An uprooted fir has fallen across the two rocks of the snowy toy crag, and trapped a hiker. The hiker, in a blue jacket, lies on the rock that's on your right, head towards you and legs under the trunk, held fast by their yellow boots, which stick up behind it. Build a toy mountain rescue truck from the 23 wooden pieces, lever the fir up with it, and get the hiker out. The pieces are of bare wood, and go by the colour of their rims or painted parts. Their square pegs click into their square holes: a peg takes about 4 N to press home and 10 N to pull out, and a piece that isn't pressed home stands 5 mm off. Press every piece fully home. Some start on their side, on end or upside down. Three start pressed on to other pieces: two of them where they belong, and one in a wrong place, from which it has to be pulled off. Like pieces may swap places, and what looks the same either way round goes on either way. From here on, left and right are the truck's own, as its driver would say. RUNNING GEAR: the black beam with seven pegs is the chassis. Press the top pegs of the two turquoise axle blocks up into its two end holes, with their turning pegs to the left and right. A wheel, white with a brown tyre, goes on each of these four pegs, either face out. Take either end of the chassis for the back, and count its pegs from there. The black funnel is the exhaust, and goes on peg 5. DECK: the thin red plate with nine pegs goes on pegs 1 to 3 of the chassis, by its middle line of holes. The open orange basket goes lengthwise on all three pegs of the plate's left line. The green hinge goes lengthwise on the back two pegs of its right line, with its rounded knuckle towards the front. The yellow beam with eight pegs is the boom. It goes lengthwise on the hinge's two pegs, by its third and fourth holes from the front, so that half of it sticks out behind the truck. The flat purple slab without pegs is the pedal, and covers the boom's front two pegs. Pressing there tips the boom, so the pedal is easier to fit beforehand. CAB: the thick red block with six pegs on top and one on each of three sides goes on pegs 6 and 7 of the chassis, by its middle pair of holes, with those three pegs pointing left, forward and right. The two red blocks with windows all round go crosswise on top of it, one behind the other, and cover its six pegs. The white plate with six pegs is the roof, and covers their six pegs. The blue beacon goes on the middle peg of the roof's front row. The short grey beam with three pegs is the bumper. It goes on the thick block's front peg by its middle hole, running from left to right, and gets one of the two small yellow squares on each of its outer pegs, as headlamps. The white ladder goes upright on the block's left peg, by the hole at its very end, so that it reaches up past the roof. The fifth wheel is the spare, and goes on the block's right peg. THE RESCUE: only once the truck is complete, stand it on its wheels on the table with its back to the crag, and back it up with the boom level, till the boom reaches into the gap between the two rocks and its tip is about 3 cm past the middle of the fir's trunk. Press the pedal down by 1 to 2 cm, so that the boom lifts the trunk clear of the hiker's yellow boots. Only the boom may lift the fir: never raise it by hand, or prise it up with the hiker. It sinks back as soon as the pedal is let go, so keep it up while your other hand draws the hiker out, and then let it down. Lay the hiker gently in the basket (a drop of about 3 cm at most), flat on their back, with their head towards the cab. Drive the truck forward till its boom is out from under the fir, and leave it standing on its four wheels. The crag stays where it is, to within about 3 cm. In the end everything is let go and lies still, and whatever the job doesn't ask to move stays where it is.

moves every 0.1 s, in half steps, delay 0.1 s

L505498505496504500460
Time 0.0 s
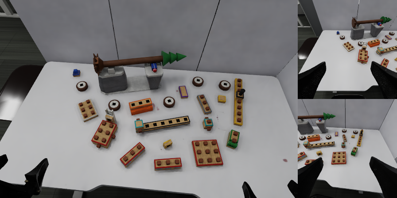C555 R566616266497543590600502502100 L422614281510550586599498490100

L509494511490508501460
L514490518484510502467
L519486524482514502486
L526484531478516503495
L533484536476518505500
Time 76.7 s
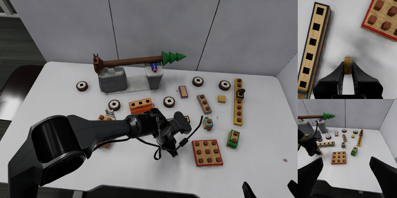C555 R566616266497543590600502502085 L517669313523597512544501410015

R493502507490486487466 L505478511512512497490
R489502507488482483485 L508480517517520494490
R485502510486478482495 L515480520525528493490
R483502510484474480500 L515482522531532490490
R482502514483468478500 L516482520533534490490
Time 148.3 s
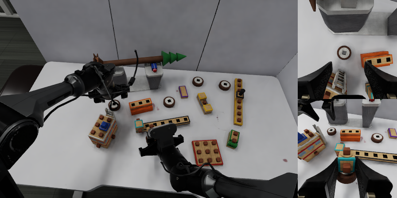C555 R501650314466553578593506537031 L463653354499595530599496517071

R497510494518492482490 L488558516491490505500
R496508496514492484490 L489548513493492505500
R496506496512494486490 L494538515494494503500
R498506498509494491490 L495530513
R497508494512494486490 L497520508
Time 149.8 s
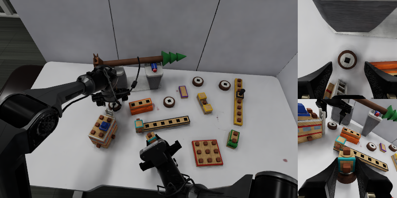C555 R501655310470543585585471544031 L461663357495597525598499522071

R496500500
hold
hold
hold
hold
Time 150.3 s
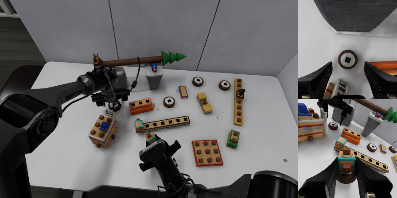C555 R501655310469542585584470545031 L461663357495597525598500522071

hold
L498514504500500500494
L499526506500502500494
L497530508
L499524510
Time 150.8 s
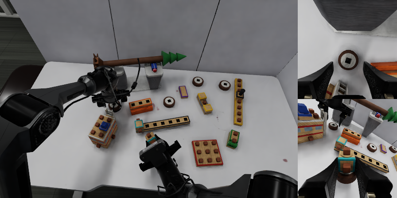C555 R501655310469542585584470545031 L460666357494597524598500522066

L499520508
L501520508
L501520508
L501516506
L501512508
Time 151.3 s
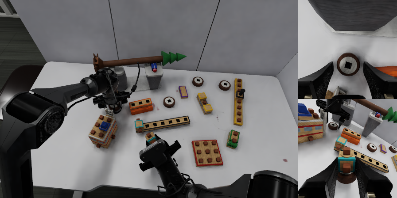C555 R501655310469542585584470545031 L460671358494597524598501521065

L501512508
L501508506
L501504506
L501500506
L501502506
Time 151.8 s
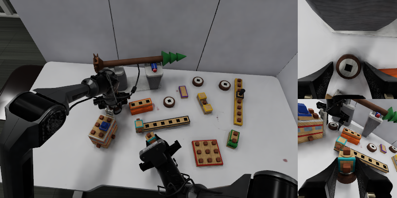C555 R501655310469542585584470545031 L460672358494597524598501521065

L502502504
L502500504
L502500502502500500460
L502500502502500500460
L502500502502500500460
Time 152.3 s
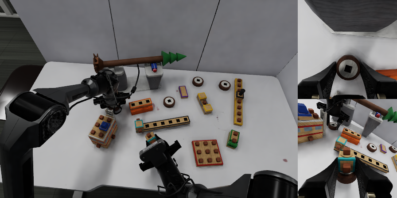C555 R501655310469542585584470545031 L460672359494597525598500521051

L500500500500500500460
L500500498500500500460
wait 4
R499492508504502496490 L508480497500498498490
R500482516507504493490 L513458494500496496490
R499476522509506489490 L527434487499492490490
R499470526509508489490 L540416479500488484490
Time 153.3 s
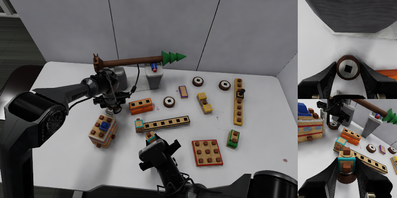C555 R501655311470541586583467544031 L460670359495597525597500522051

R501470526509508489490 L548414476500486482490
R500478518505506493490 L551418470498484480490
R499484510 L552420464495484478490
R498488504 L556420459495484476490
R496488502 L543440469496490482490
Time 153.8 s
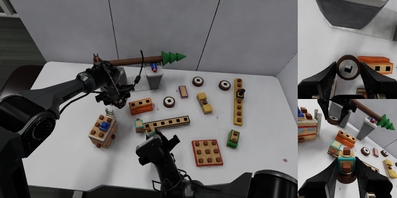C555 R501652315476540589582460540031 L468656354503597523594490533051

R496488504 L544446465494490481490
R496488504 L547446456491490479490
R496488502 L556438445489488475490
R498492500 L545448456492490481490
R498494500 L544456450488490481490
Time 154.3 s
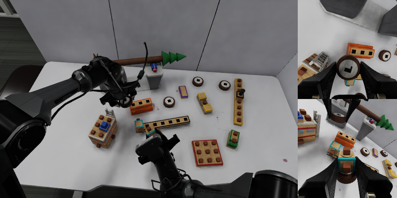C555 R501651315477539589583460539031 L477646346513597519589480541051

L548458442485490478490
L556454431483490476490
L544464446488492481490
L539478439482492484490
L536486431480490482490
